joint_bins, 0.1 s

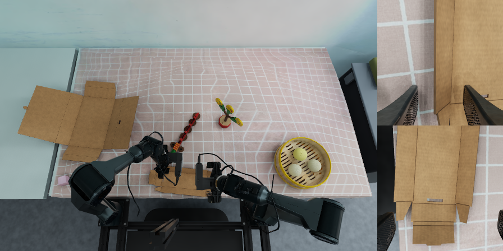R joints 64 67 -32 -6 41 -22, 111 -101 86, 19 26 -95, 98 -1 19, 99. L joints -41 99 -51 -19 48 67, 177 79 24, -19 -14 -97, -98 10 17, 43. Camera 6 -21 1016, 35 0 -94, 0 -100 0

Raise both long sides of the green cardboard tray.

128 128 128 128 128 128 255 127 128 130 127 126 129 81
